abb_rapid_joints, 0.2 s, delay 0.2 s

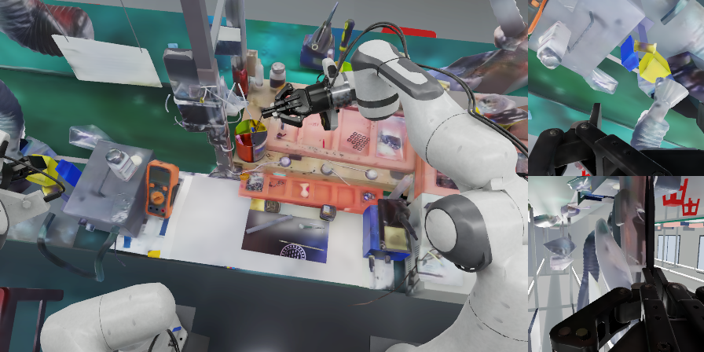R joints 6 33 18 -91 72 103 -123, 555 115 317, -33 92 -21, -94 -34 -1, 7. L joints 25 -64 16 -154 15 118 -3, 244 600 424, 38 26 -89, -57 82 0, 87. Camera -12 38 1136, 42 6 -90, 15 -99 0
T_ROB_R: MoveAbsJ [5.6,33.4,18.3,-90.9,72.4,103.5,-122.6], vmax, fine, tool0;
T_ROB_R: g_MoveTo 6.8;
T_ROB_L: MoveAbsJ [25.5,-64.2,16.3,-153.6,14.7,117.9,-3.1], vmax, fine, tool0;
T_ROB_L: g_MoveTo 87.1;

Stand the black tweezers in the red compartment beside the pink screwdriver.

T_ROB_R: MoveAbsJ [5.8,35.4,18.5,-89.1,73.6,104.5,-122.6], vmax, fine, tool0;
T_ROB_R: g_MoveTo 0.3;
T_ROB_L: g_MoveTo 87.2;
